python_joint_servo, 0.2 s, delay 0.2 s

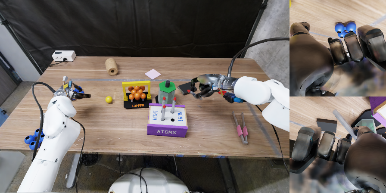R joints -62 -57 -11 -123 -26 -10 27, 522 -190 126, 11 34 -93, -99 3 -11, 8, tips -17 -151 236, -17 -170 237, -3 -138 146, 20 -138 142, 36 -148 131. L joints 68 15 4 -120 55 46 -17, 548 331 94, 47 -29 -83, 55 83 2, 53, tips -34 136 232, -34 198 232, -6 148 137, 11 154 131, 27 162 117. Camera 30 23 631, 68 1 -73, 1 -100 -1
right.servo_j([-1.089, -0.999, -0.186, -2.141, -0.453, -0.175, 0.475])
right.gripper.move(0.008)
right.move_thumb(-0.017, -0.151, 0.236)
right.move_index(-0.017, -0.170, 0.237)
right.move_middle(-0.003, -0.138, 0.146)
right.move_ring(0.020, -0.138, 0.142)
right.move_little(0.036, -0.148, 0.131)
left.servo_j([1.185, 0.255, 0.068, -2.086, 0.957, 0.797, -0.298])
left.gripper.move(0.053)
left.move_thumb(-0.034, 0.136, 0.232)
left.move_index(-0.034, 0.198, 0.232)
left.move_middle(-0.006, 0.148, 0.137)
left.move_ring(0.011, 0.154, 0.131)
left.move_little(0.027, 0.162, 0.117)

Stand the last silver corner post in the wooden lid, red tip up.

right.servo_j([-1.258, -0.927, -0.056, -2.199, -0.348, -0.161, 0.377])
right.gripper.move(0.000)
right.move_thumb(-0.017, -0.150, 0.236)
right.move_index(-0.018, -0.170, 0.237)
left.servo_j([1.039, 0.204, 0.083, -1.962, 1.030, 0.964, -0.299])
left.gripper.move(0.056)
left.move_thumb(-0.034, 0.137, 0.232)
left.move_index(-0.034, 0.197, 0.232)
left.move_ring(0.011, 0.154, 0.130)
